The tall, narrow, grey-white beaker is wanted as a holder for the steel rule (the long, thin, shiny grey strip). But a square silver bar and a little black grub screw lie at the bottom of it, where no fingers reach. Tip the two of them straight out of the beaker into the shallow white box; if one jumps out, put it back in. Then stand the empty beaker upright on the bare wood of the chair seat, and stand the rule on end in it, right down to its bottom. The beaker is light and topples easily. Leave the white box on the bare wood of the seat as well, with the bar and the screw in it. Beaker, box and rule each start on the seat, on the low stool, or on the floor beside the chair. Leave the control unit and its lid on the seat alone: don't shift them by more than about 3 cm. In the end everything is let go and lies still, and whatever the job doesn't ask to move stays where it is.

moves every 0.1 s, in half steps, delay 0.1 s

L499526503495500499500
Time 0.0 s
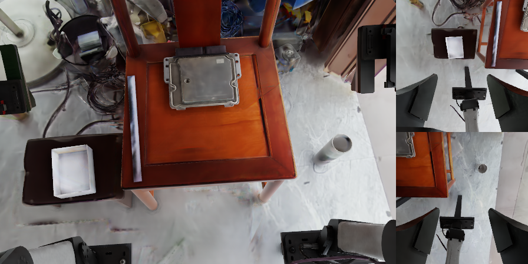C571 R576638320494590544600503508087 L416635310494587549600502509087

L498554504489498497500
L495594507482498497493
L494610513482496497493
L493622516484496500487
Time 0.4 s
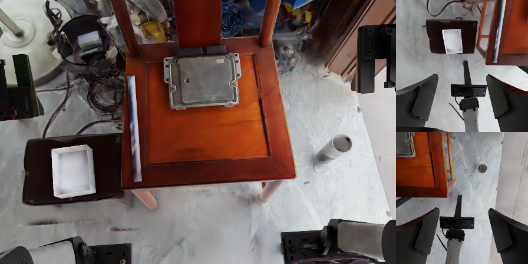C571 R576638320494590544600503508087 L416650309498593536600499509081

L492626518487496501491
L491632519487496501487
L491636519487494501491
L491644519485494502486
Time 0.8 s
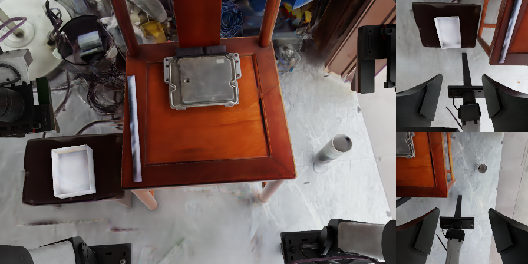C571 R576638320494590544600503508087 L416672309500597524599497510065

L491650517483494503491
L494650513483494503489
L493648511486494504493
L495650507486494504495
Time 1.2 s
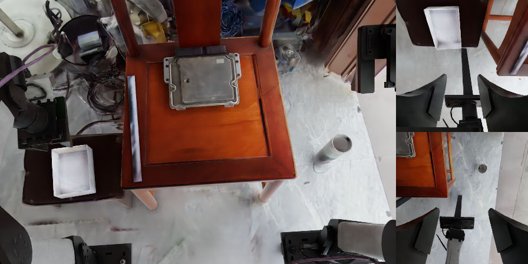C571 R576638320494590544600503508087 L416697308501599510599497513050

L496652505486494504500
L498644504489496504500
L499634503490496506500
L499608505492496507500
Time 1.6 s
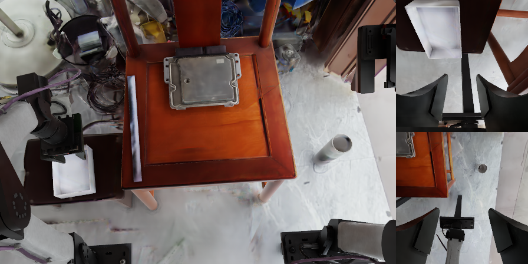C571 R576638320494590544600503508087 L417721306502600501599498514050

L500588507495496507500
L499552505499498505500
L498528501
L498512497
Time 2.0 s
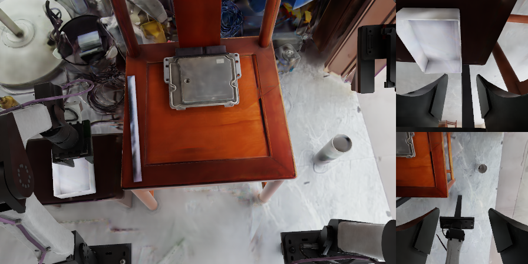C571 R576638320494590544600503508087 L417731308500600501599500515050

L499508491495498503500
L501508486492498502500
L502508483492498502500
L502508483492498502500
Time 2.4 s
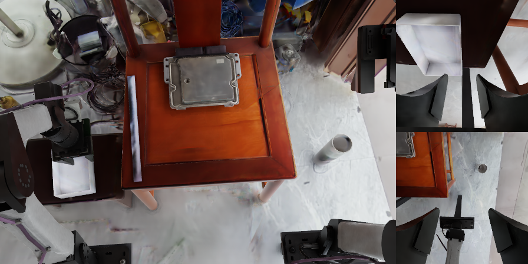C571 R576638320494590544600503508087 L416731309499600501599500516050

L501504486494500501500
L502502487
L502502492
L502500492
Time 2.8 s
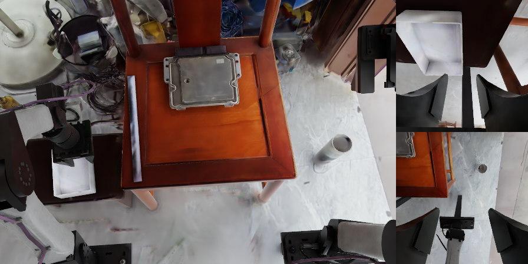C571 R576638320494590544600503508087 L416732308498600500599502516050

L501500495
L501500495
L501500495
L501500495
L501498495
L501498497
L501498497
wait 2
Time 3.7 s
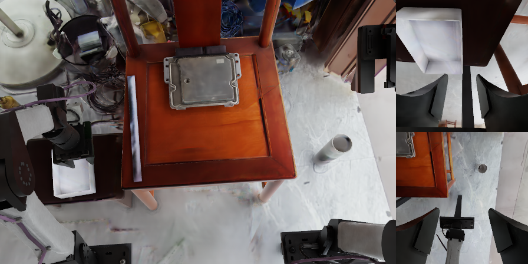C571 R576638320494590544600503508087 L417732307499600499599501516050

hold
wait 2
L499524503
L500550500500498500500
L499576503500498500495
